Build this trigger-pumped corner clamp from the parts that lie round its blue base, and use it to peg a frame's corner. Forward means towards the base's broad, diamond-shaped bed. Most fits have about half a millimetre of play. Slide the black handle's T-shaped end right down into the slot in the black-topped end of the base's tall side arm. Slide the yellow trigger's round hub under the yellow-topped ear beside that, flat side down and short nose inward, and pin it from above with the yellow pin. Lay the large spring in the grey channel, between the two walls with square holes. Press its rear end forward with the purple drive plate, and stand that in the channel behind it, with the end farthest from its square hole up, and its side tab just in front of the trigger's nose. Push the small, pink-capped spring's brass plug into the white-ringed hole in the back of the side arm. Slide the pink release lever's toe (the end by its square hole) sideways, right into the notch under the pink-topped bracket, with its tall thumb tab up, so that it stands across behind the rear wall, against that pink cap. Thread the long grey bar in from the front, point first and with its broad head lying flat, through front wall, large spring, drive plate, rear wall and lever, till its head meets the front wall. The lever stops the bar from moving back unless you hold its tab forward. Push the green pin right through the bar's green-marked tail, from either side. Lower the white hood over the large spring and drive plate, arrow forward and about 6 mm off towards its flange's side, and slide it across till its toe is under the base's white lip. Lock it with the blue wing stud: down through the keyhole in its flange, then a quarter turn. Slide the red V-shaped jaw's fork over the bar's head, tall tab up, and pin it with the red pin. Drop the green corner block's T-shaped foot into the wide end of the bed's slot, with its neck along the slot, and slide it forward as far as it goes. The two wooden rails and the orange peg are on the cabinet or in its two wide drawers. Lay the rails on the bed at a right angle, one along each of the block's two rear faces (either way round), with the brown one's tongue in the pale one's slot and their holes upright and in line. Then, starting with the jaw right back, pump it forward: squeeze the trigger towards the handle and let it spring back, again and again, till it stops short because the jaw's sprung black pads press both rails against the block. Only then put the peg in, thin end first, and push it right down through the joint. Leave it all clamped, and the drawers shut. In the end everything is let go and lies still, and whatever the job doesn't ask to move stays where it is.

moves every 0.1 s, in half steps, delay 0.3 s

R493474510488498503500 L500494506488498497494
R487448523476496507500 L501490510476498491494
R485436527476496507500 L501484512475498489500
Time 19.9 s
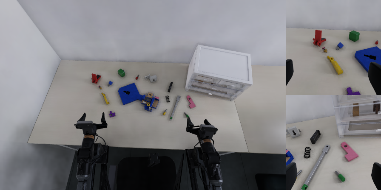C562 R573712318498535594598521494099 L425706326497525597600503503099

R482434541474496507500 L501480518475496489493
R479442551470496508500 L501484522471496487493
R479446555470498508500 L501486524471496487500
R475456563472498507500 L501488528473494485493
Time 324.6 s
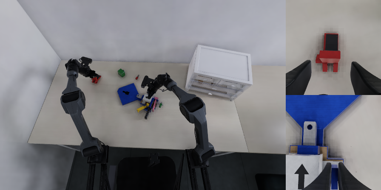C562 R505737376464592514537500593008 L403728409514592536593500463051

R502502502
R504504504500502498493
R504506504
R504508504
R504506504
R504504504
R502500504
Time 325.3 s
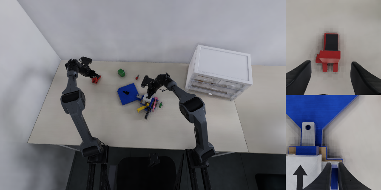C562 R505737377464592514539501592008 L403728409514592536593500463051

R502500502
hold
hold
R502500502
R502498502
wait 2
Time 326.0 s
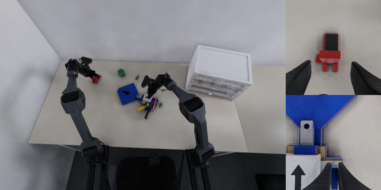C562 R505738377464592514539501592008 L403728409514592536593500463051

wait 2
R500500500
R500502500
R498504500
R498504500
R498506500
R498508498
R498510498
R498512498
R498516496
R498522496
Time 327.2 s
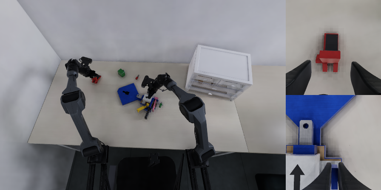C562 R505738377465592514539500592008 L403728409514592536593500463051

R498526494
R496528494
R498530494
R498536492
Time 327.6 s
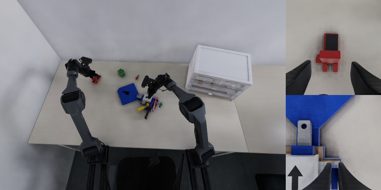C562 R505738378465592515539500592008 L403728409514592536593500463051

R497540490
R499542488
R499542488
R500500500500500500493
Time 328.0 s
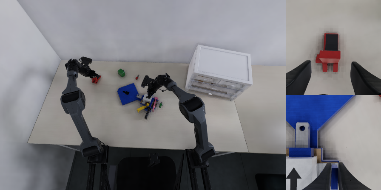C562 R505738378464592517539498592008 L403728409514592536593500463051

R500500500
R500506498
R500506498
R502506492
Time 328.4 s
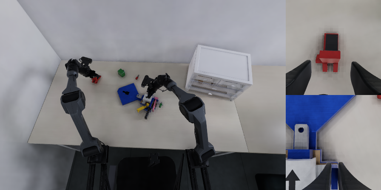C562 R504738379463591518539498592008 L403728409514592536593500463051

R503504488496498498493
R503504482494498496493
R505504476492498496493
R505504478492498496493
R503504482494498496493
R501504484494500498493
R501502486
R501502486
R501502486
R501504488
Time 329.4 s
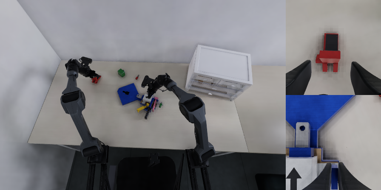C562 R505738378464592517539498592008 L403728409514592536593500463051

R500502492
R498500496
R498496500
hold
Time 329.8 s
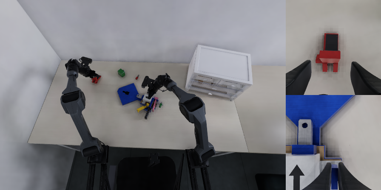C562 R505739377465592515539500592008 L403728409514592536593500463051

R498498500
R498500500
R498502500
R498504498
R498504498
R498504498
R498504500
R498504500
R498504500
R498504500
R498504500
hold
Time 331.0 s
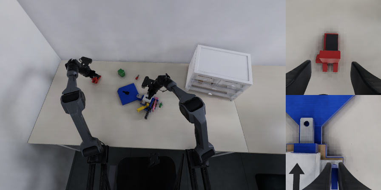C562 R505739376465593514539501592008 L403728409514592536593500463051

R498504500
R498506500
R498508500502498500493
R500508500
R500514500
R500516500
R500518500
R500522500
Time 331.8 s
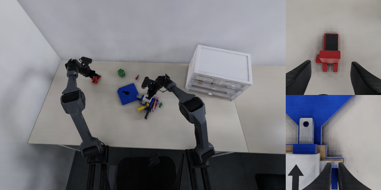C562 R505740376465592515539500592008 L403728409514592536593500463051

R500522500
R500522500
R500522500
R502518498
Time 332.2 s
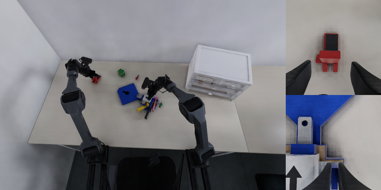C562 R505742376464592516539499592008 L403728409514592536593500463051

R502514498
R502514498
R502512500
R502512500
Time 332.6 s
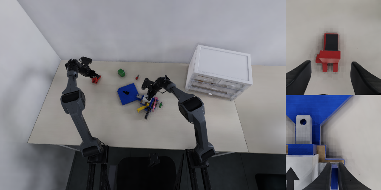C562 R505743376464592516539499592008 L403728409514592536593500463051

R502512500
R502512498
R500512498
R502512500
R502510500498516500493
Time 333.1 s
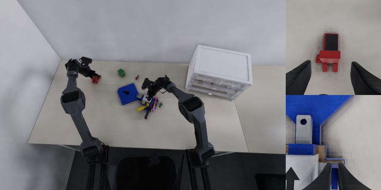C562 R505743376464592516538499592008 L403728409514592536593500463051

R502508502498532500493
R502506504498546500493
R500506504498550500493
R500504504498550500493
R500504504498552500493
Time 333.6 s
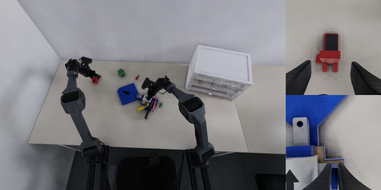C562 R505743377465592519548500588008 L403728409514592536593500463051

R502504504498552502493
R502504502500552502493
R502504502500550502493
R502504502500550502493
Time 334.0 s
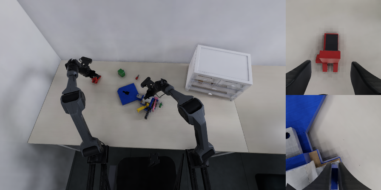C562 R506743377472592527570500571008 L403728409514592536593500463051

R502504502498550500493
R502504502498552500493
R504504500498550500493
R504504500498550498493
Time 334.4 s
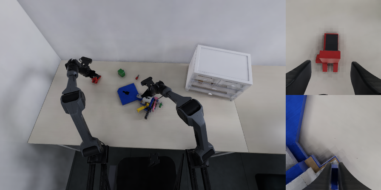C562 R506743378481592534588501548008 L403728409514592536593500463051

R504504500498548498493
R504506500498548498493
R504504500498550498493
R504504500498552498493
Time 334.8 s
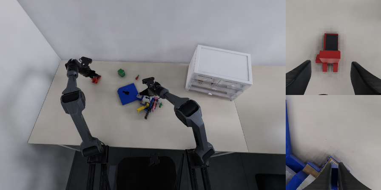C562 R507743378489592537597502524008 L403728409514592536593500463051

R506504498498552498493
R506504498498552498493
R506504498498552498493
R506504498498552498493
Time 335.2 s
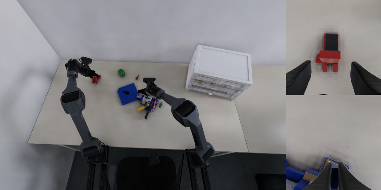C562 R508743378501592539600501494008 L403728409514592536593500463051

R504504498498536498493
R504504498498520498493
R502504498500508498493
hold
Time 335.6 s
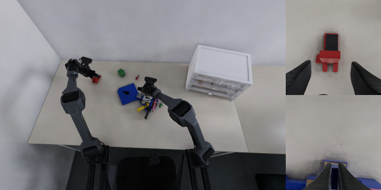C562 R508743378512592536594501467008 L403728409514592536593500463051

hold
hold
hold
hold
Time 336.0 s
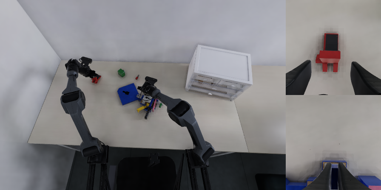C562 R509743378513592536593501463008 L403728409514592536593500463051

hold
hold
hold
hold
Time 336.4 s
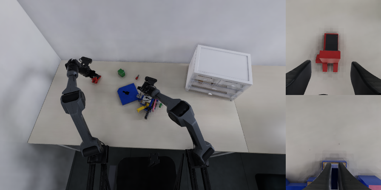C562 R509743378514592536592500462008 L403728409514592536593500463051

R502504498500500500514
R502504498
R502504498500500500505
R502496500
R502496500
R502496498
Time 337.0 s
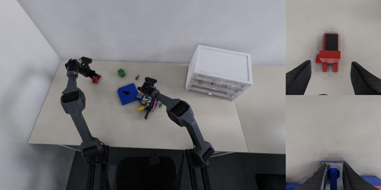C562 R509745377515592535592499461019 L403728409514592536593500463051

R502494498
R502496498
R502496498
R500496500
